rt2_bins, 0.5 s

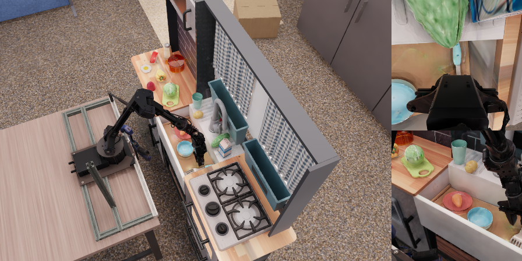R 311 -144 -30, 1 -36 -93, -6 -93 36, 22. Camera 27 -741 1214, 22 50 -84, 91 -42 -1

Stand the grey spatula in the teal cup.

0 130 119 127 97 124 130 126
